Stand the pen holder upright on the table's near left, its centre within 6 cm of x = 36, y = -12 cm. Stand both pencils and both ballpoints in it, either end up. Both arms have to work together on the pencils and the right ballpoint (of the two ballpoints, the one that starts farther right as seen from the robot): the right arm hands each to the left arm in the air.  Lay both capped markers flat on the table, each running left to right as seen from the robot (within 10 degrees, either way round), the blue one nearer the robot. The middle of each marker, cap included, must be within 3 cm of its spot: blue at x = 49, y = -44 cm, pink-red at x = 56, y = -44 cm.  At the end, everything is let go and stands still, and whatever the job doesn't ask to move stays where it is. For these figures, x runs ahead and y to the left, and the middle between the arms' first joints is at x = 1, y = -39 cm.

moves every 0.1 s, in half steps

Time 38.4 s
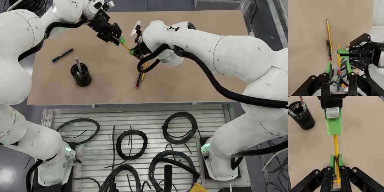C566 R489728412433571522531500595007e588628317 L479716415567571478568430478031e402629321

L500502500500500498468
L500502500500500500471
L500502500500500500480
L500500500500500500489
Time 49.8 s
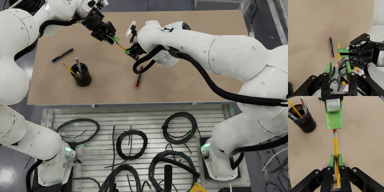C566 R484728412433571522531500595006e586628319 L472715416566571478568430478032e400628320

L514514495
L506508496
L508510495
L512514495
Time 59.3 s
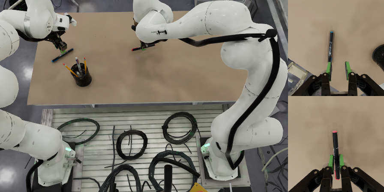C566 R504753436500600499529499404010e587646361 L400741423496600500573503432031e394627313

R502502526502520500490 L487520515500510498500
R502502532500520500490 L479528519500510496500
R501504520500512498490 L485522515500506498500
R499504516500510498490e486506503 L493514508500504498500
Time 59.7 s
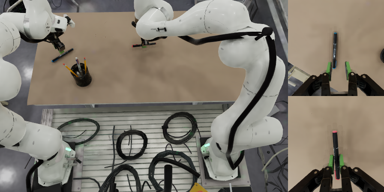C566 R505754441500600500516500401010e586648363 L396745426497600500569502428031e395628318

R499506512500512498490 L498514504500504498500
R499506512500512500490 L496518504500504496500
R501506510500510500490 L496516504500504496500
R501506510500508500490 L498512502500504498500
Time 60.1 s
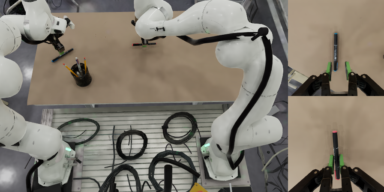C566 R505755443500600499508499400010e584649363 L395748426499600500567501426031e395628320

R499506510500508500490 L498514504500504498500
R499506512500508500490 L498514504500504498500
R497502508 L498510502
R498500504
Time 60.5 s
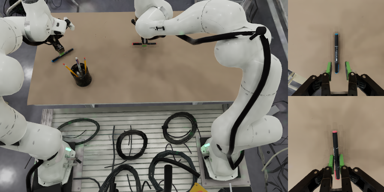C566 R505756445500600499504499400010e584650365 L395751427499600500566500424031e395629322

hold
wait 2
R500512502 L502518506500502500500
R502524502 L501538510
R500528502 L499550510500502500500
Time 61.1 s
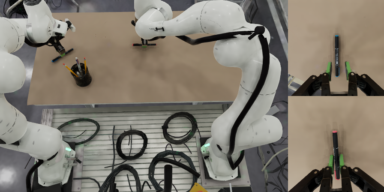C566 R505759445501600499504499400010e584651365 L395755428500600500565500424031e396630325

R500524502 L500544506
R500512500 L500524502
R498506500 L500518500
R498502502502502500516 L500510502500502500469
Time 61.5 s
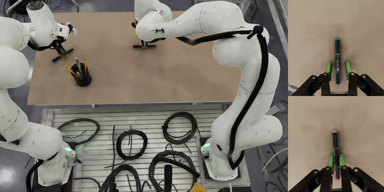C566 R505761445500600499503499400010e584652366 L395761428500600500564500423029e397631329

R500502502502502500516 L500506502500502500469
R500502502500500500516 L500502502500500500472
R500502500500500500508 L500502500500500500481
L500502500500500500489
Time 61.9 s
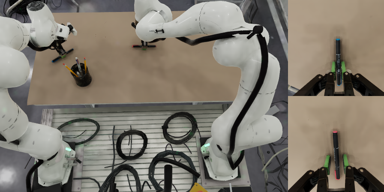C566 R505761445500600500503500400026e583652366 L395761428500600500564500423010e397631328

L500502500500500500490
R500488500 L504478500500500500490
R500476500 L508456501
R508456501 L532448498498504500490
R516448497 L550460496498510502490
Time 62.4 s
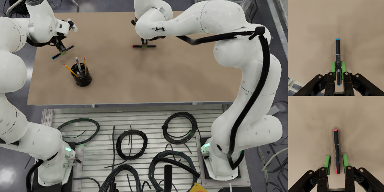C566 R505757445501600500503500400026e584650365 L397754428500600500563500422010e396630325

R526454498498498500540 L568484499500510502490
R530468496498498500540 L564490499500510500490
R534478496500500502540 L562492496500510500490
R538478499500500502540 L564492497498510500490
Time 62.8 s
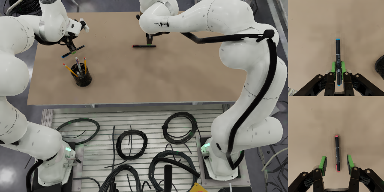C566 R512749446501600500503500400049e587646360 L413752428500600500555500417010e399629324

R540478497500500500536 L568496499498510500490
R538482497498500500527 L564500501500510500490
R538484497498500500520 L564502501500510500490
R542484499500500502511 L566500499500510500490
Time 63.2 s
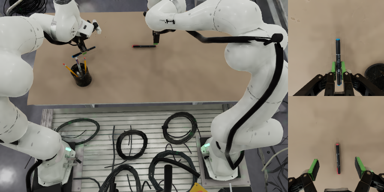C566 R521745446501600500503500400079e590642356 L427752428500600500548500412010e402630326

R542486497 L566498501500510502490
R540488495 L566500501500510502490
R540490497 L566500501500510502490
R540488499 L564500501498510500490
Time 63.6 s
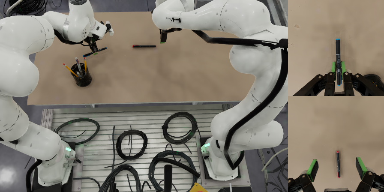C566 R529742446500600500503500400080e593639352 L442752427500600500541500409010e405631328

R542488499e502484474 L562498500498512500490
R540488497e500486474 L564498501500512500490
R540490497 L568498499500510500490
R540490499 L566500499500510502490
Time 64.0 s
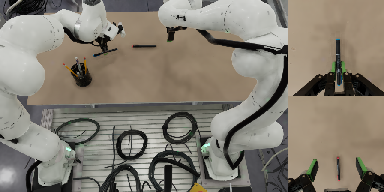C566 R537740446500600500503500400080e593636348 L454752427500600500534500406010e408632331

R544490499 L564500501500510502490
R542488499 L564500503500510502490
R540488497 L564500501500510502490
R540490499 L564498503500510502490
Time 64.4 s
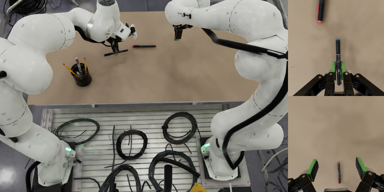C566 R547737447500600500503500400080e595634343 L470752427500600500525500403010e414635335

R542490497 L566498501500510500490
R544488497 L564498501498510500490
R542488497 L564500501498510502490
R542488499 L566500503500512502490
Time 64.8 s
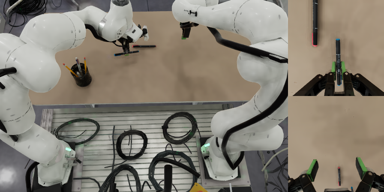C566 R556735447500600500503500400080e596633340 L484753427500600500517500401010e418638339

R540490499 L566500503500512502490
R540490497 L560500500500510502490
R524494496 L536498503
R520494495 L530500502500504502490
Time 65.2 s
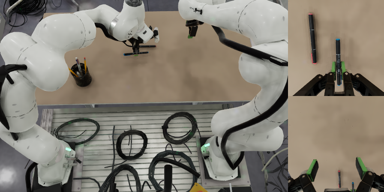C566 R562733447500600500503500400080e597632338 L494753427500600500511500401010e423642342

R518494497 L530500502500506500490
R526494498 L538502501500506500490
R518496497 L526500502
R512498497 L516502503500504502490
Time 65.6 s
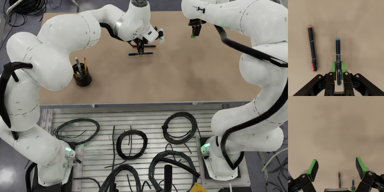C566 R566732447500600500503500400080e597631337 L501754427500600499507499400010e426644344

R510496497 L514504503
R512496497 L516508499500504502490
R510496497 L512506501
R510498497 L512502501502504502490
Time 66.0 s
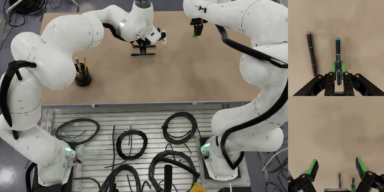C566 R568732447500600500503500400080e597631336 L504755426500600499504499400010e427646345

R510498497 L510502503
R508498497 L510504501
R504498498 L504502502
hold
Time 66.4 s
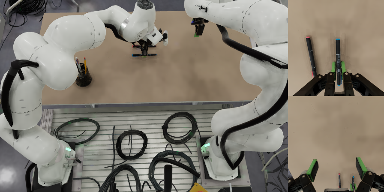C566 R570731447500600500503500400080e597631336 L505756426500600500503500400010e428647346

hold
hold
hold
hold
hold
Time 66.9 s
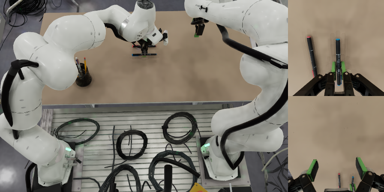C566 R570731447500600500503500400080e597631336 L505756427499600500503500400010e429647346

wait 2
L500512500
L498524500
L498528502
L500524504
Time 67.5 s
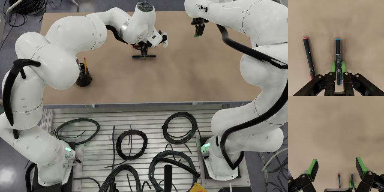C566 R570731447500600500503500400080e597631336 L505760427499600500504500400010e429648347

L500510502
L500506500
L500504500500502498516
L500504500500502498516
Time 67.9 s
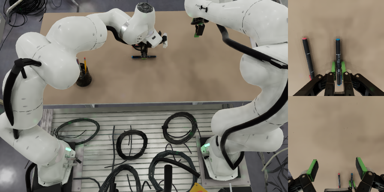C566 R570731447500600500503500400080e597631336 L505761427499600500503500400014e429648347

L500504500500500498515
L500502500500500500508
L500482500
L500462500
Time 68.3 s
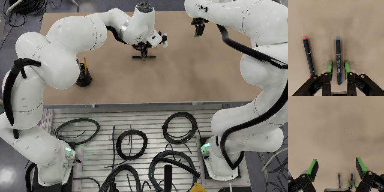C566 R570731447500600500503500400080e597631336 L505759427499600500503500400026e429647346

L490434499500500500540
L478422496498500500540
L464422497498500500540
L454426497498500500540
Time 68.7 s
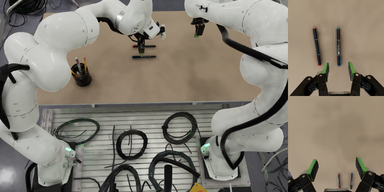C566 R570731447500600500503500400080e597631336 L500743427499600500503500400050e424642341

L456442495500500498534
L460454495500500498526
L466464496500500500518
L468466496498500500509
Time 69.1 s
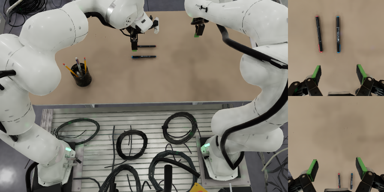C566 R570731447500600500503500400080e597631336 L492733427499600500504500400080e419637336

L480478497
L492494497
L502506500
L504504500
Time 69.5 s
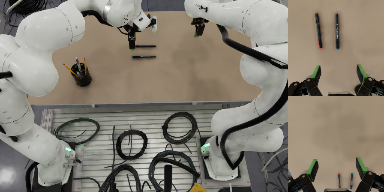C566 R570731447500600500503500400080e597631336 L490732426499600500503500400080e418636335

hold
hold
hold
hold
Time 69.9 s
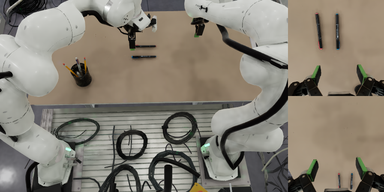C566 R570731447500600500503500400080e597631336 L490732426500600500503500400080e418637335

hold
hold
hold
hold
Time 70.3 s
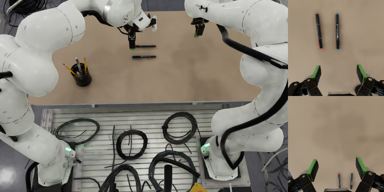C566 R570731447500600500503500400080e597631336 L490731426500600500503500400080e418637335

hold
hold
hold
hold
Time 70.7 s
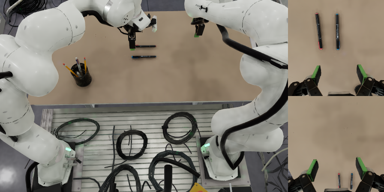C566 R570731447500600500503500400080e597631336 L490732426500600500503500400080e418637335

done
